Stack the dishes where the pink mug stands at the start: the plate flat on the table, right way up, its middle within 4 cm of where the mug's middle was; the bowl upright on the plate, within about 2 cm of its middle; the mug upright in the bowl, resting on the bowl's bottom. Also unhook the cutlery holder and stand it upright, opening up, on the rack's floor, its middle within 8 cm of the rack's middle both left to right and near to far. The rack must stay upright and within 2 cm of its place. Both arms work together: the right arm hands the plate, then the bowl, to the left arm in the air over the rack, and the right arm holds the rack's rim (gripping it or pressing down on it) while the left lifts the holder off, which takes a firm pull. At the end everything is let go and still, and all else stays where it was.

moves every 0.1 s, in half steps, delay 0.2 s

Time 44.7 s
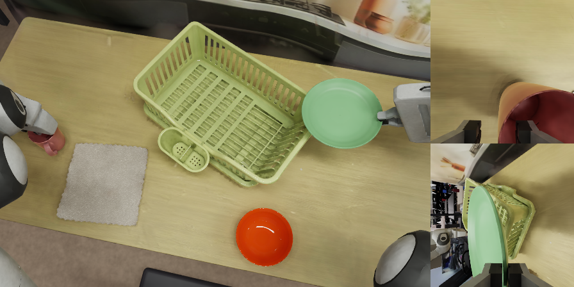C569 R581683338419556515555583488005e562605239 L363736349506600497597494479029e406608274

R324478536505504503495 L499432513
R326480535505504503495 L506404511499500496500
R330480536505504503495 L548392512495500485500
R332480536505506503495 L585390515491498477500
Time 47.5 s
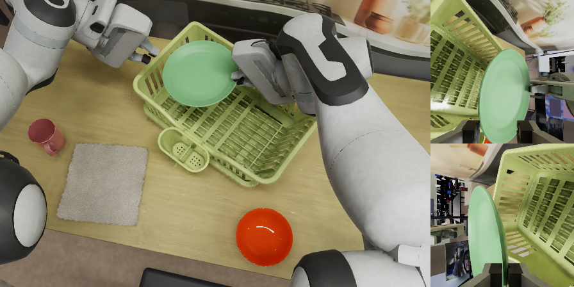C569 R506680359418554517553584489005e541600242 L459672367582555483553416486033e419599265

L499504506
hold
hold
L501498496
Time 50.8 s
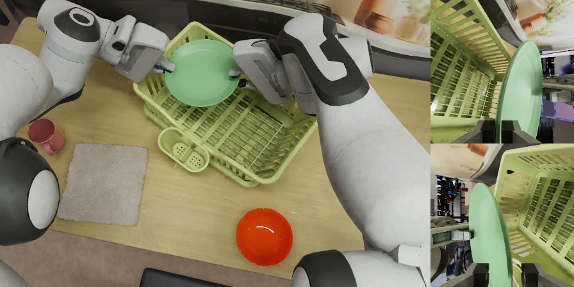C569 R506680359418554517553584488028e541600242 L468685367586547482546412487006e420603270

R513492495
R527484492
R554470474500500498500 L486496501
R576460455499500496500 L470498504
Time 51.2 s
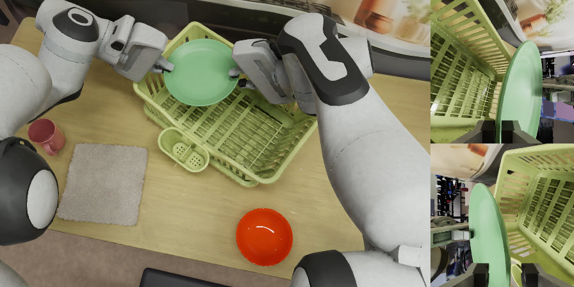C569 R506679359418554518553584489028e541600241 L468685367586547482545412487006e419603270

R588470412497500488500 L429498511
R587482373496498482500 L391498517
R578506346495498478500 L354498523
R568524332495498477500 L332500528
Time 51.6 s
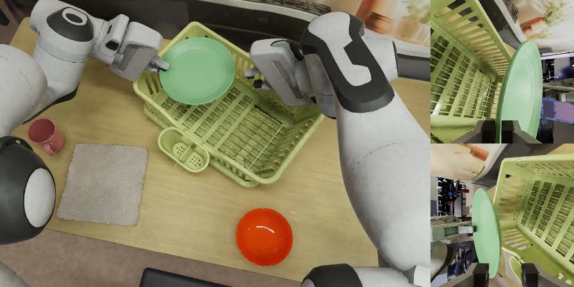C569 R518674352419555518554583488028e541596234 L461684368587547484545412488006e417603271

R563554333495498477505 L325504531
R560576338495498477505 L325506533498506500494
R557596347497498476500 L328508537497508503494
R557610357497498474500 L330510538497508503494
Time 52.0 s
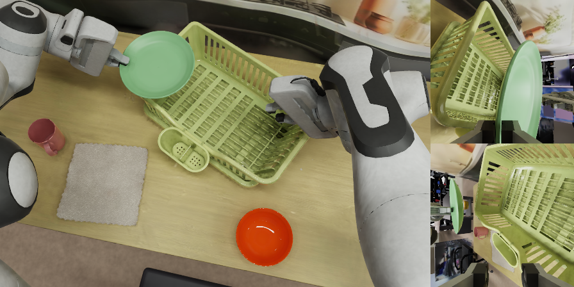C569 R526678332423562517561578486030e537591221 L438683371587547486545412488006e410605273

R559616363497498474500 L336520537497508505494
R559616367497498474500 L342530538497508507494
R560616369497498476500 L366566533497510515494
R560614371497498476500 L386596530498510521494
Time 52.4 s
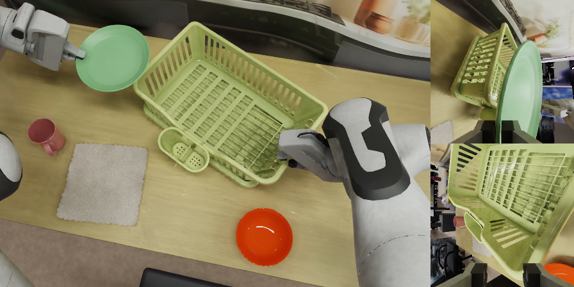C569 R535696309431571514569571484031e535589213 L409684376587547487546412488006e400614279

R560612371497498476500 L411632525498510529494
R561612373497498476500 L427656522499508535494
R557604382497496476500 L433670522501506541494
R554598390497496478500 L437674522501506545494
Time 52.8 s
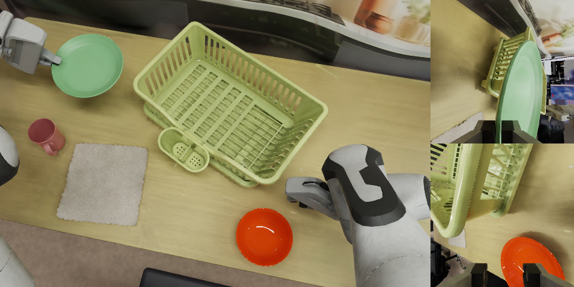C569 R544714290438578514575563482031e535588211 L393700378581556486555418487006e394624285

R544576417498496482500 L443664520503506542494
R535560442497496488500 L449652519502506538494
R525538472498496492500 L463626516500506529494
R519524492499496496500 L472606512501506522494
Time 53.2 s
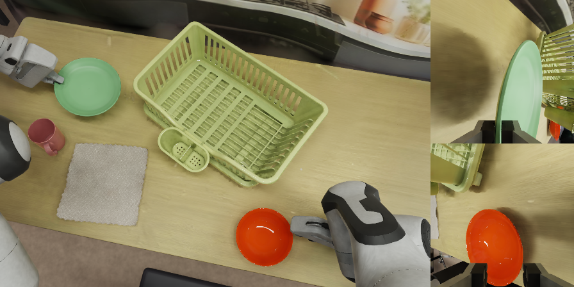C569 R549726274445583513581556481031e536588211 L384726380570570487569429485006e394633290

R515516501 L478584511501506524494
R513512503 L478570511502506530494
R513512503 L478556511504504538494
R513512503 L479548509505504544494
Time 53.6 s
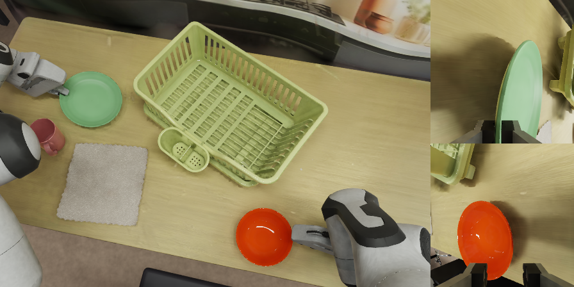C569 R550727273446583512581555482031e537589212 L381740381564576488575435484006e394639294

R511512504 L480544504506504546494
R509508506 L481540498504504546493
R506506507 L486530493502504538492
R503502505 L487520488500502531490
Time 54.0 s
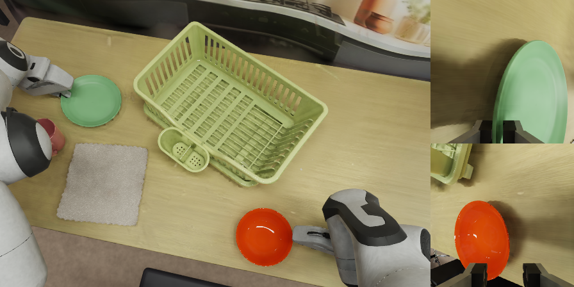C569 R551728273447584512582555482031e538589213 L379748384549587492585450481010e398639295

L489508486499500523489
L490504484496500517489
L491500486495500513490
L491500486495500513490
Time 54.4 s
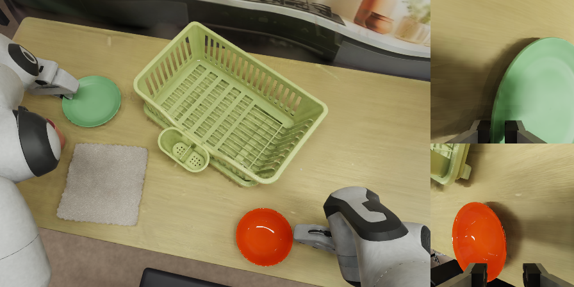C569 R552729273446584511582555483031e539589214 L378750384542591493588458480012e401639296

L491502486494500511490
L491502486494500511490
L494500489496500509490
L496500493497500507490
